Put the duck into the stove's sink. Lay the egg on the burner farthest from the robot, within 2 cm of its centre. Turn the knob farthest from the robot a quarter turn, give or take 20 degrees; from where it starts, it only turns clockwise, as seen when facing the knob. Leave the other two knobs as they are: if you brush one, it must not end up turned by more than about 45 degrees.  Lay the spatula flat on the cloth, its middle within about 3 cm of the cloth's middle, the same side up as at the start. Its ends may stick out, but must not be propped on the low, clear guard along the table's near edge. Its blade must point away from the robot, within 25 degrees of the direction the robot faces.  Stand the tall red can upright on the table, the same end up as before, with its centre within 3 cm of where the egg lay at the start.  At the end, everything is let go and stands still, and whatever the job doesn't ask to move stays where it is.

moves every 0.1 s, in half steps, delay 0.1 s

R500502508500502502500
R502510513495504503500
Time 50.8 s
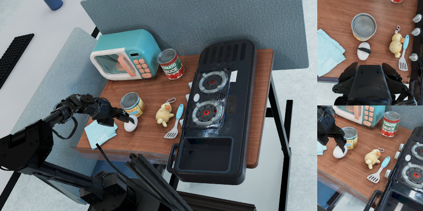C544 R398663396524593528403521515051

R502512523483510515500
R504516531471520525500
R507520534468524528500
R504526531467522530500
R504526519478516520500
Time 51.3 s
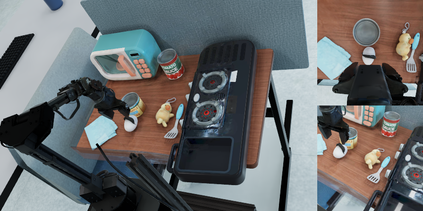C544 R397664404506599508403504525051

R507524507488508508500
R502516498493504505500
R503512496495502503500
R503510496
R502508498
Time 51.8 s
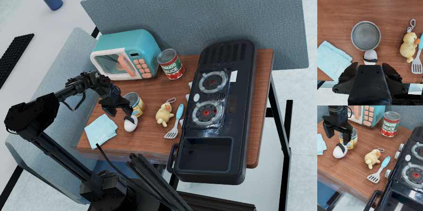C544 R397666405503600505404501527051

R503508496
R503508496
R500508498
R500504498
hold
hold
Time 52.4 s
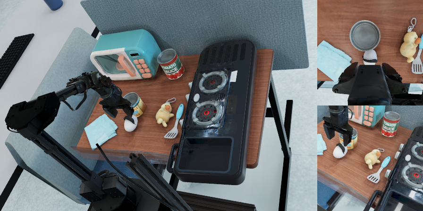C544 R397667405502600503404501527051

hold
R498514498
R495528495498502500500
R496548497
R498562500501500496500
R499556496
R499540494
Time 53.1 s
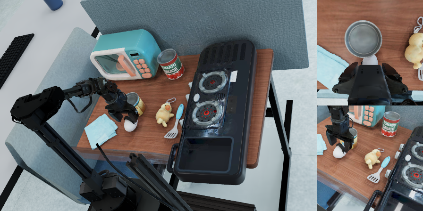C544 R398677406503600503404502529051

R498522498500500500494
R498512500500500500494
R498506500500498498488
R500504500500498498488
R498502502502500498488
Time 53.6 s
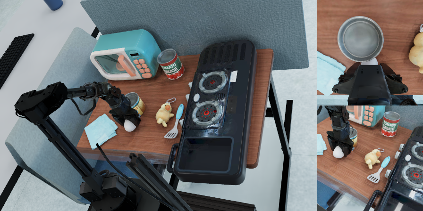C544 R398680405503600502404502529038

R498502502502500498488
R497492504502498498494
R496482507504498499494
R500462508504500499494
R503448505502502500504
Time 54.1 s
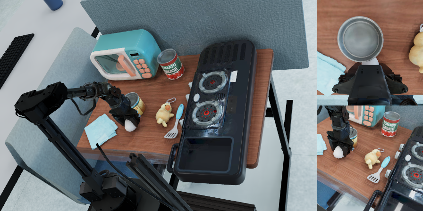C544 R398679405503600501405502530038

R504450503
R503462507504498499500
R502478502
R501486504
R501490504
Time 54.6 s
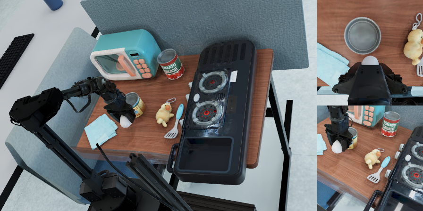C544 R397673405502600501405502530038

R501490504
R502490502
R502490502
R502494502
hold
hold
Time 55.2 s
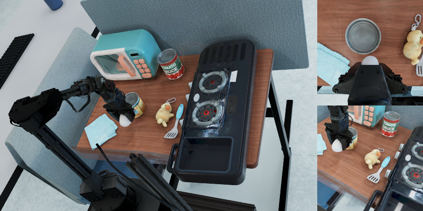C544 R397672405502600502405502530038

hold
R502490500
R502482502
R520458504502492500500
R540436506502482498500
R576440515502472500500
R602454522500462502500
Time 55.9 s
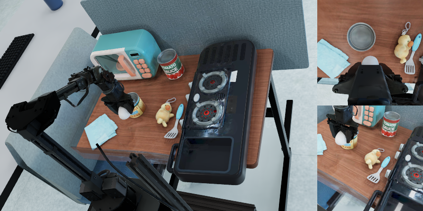C544 R405661406502600503401502513038

R618476522498462502500
R620488522500456502500
R625506519498456502500
R624512521498456502500
R622522520496456501500
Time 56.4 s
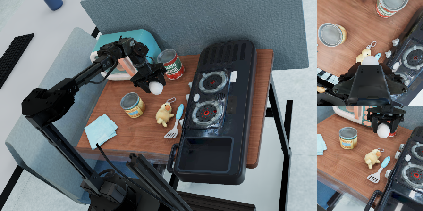C544 R436655412503600505406504468038

R624528521498456502500
R615538519497458504500
R607546515497462504500
R577552511499472504500
R551554508499484504500
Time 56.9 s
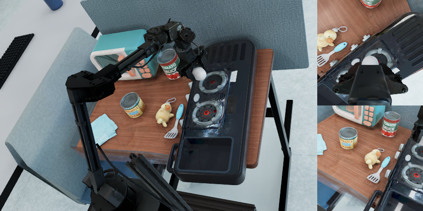C544 R463662417502600504425504434038

R525546507502492502500
R511540508
R503526505
R500522502
R500516502502500500514
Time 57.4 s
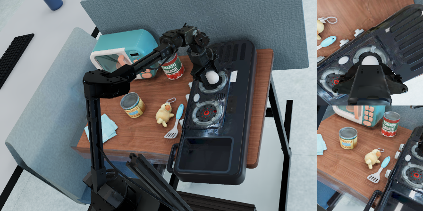C544 R467667418501600503427503431038

R500514502502500500513
R500514500502500502509
R500512502
R500510502
R502510500
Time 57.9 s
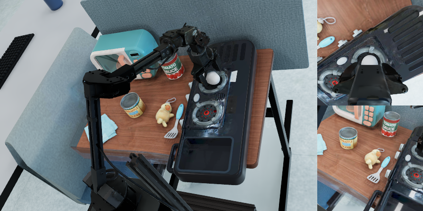C544 R467667419501600505427505431050

R500508498
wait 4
R500488500
R498474500
R496452499
R496440497
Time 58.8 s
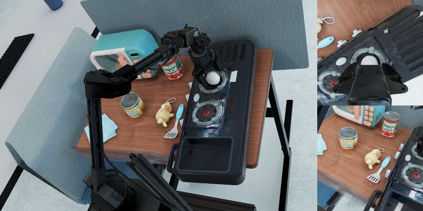C544 R466668418499600503427501431050

R475446515501484496500
R451458531501468494500
R422488544496454497460
R401508556496442499460
R404530550496442501464
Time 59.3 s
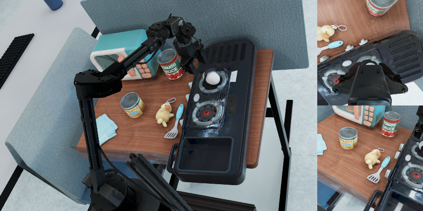C544 R454661426499600504450503413017

R420546543496448501483
R456548526498466500500
R484550509498482500500
R498538500496492499500
R505524497
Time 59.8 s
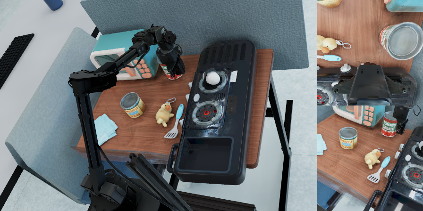C544 R444671433498600504475504403000

R504510499
R501504496
hold
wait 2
R505508495500500500500
R508516491504502503500
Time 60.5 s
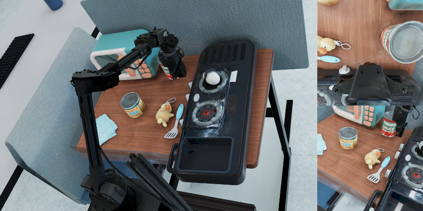C544 R444672433498600504476504403000

R509522485
R509524484
R505510487502502502500
R501496486504502501500
R499492484
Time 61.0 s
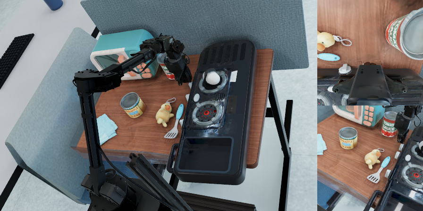C544 R447677429498600506475505403000

R500494480
R498500479
R498502479
R499506484
R502510488
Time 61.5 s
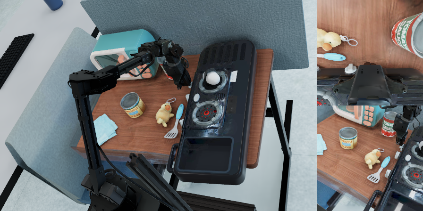C544 R446676426498600506475506403000

R501506494
R501502496
R492498498
R482496496495502503500
R477470504498502502500
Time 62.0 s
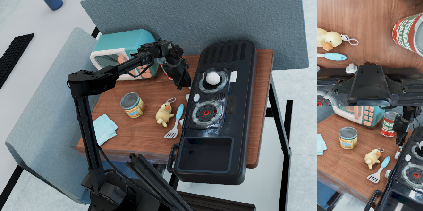C544 R446676425499600507476506403000

R473446513500498498500
R475450511
R479460512
R489480506
R493486503
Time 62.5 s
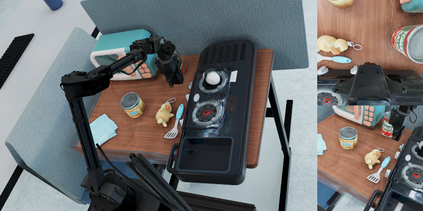C544 R442671426497600505476504403000

R495488503
R495490503
R496490501
R493490503
R495492503
R498496502
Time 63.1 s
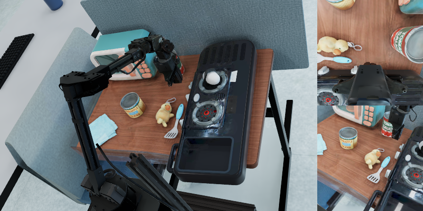C544 R441670426497600505475504403000

hold
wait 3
R502502509498502502500
R505504517497502504500
R516508524
R526516522499500504500
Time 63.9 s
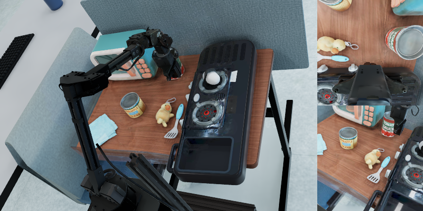C544 R442667429498600506475505403000

R526526511502502502500
R522532502
R515524499
R508516500
R506510501
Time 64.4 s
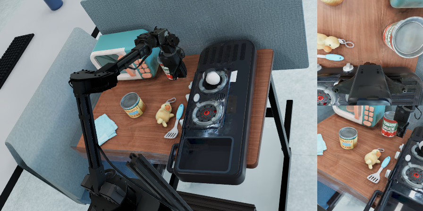C544 R445670430497600504474503404000

R504510501
R504510501
R504510501
R504508499
R504504499
hold
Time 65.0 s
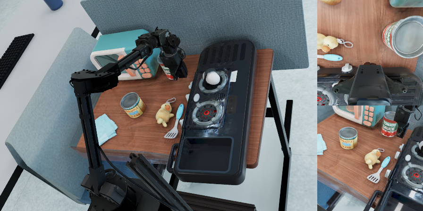C544 R445671431496600505474504404000

hold
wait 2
R496514501
R492526498498498500500
R495532493
R502532490
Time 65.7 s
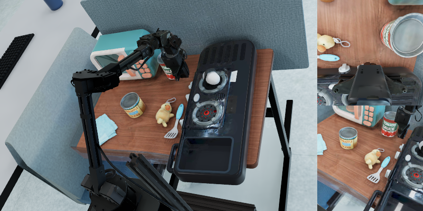C544 R446674432498600507474506404000

R503516484500500500500
R501496484502500498500
R502488482
R500488482
R502490482
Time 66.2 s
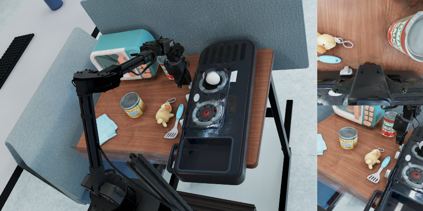C544 R446677428497600506475505403000

R500496480
R499502484
R502504488
R502502490
R504500493
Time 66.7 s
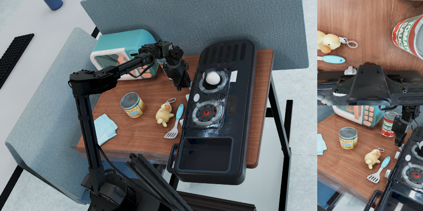C544 R445678426497600507475506403000

R495494495
R484490497496502501500
R479464504
R475438513501500496500
R477442514
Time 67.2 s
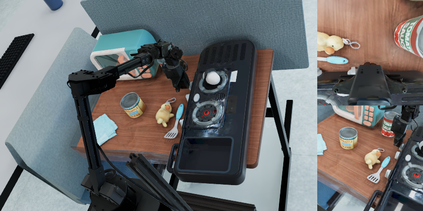C544 R443674425496600506473505404000

R478458510
R489478502
R496486499
R494488499
R496490499
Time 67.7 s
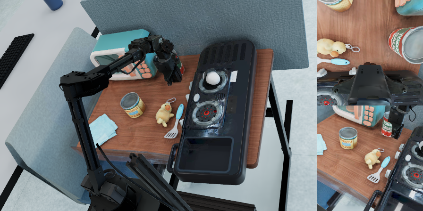C544 R441670427497600507474506404000

R494490499
R496490499
R496492499
R498496500
hold
hold
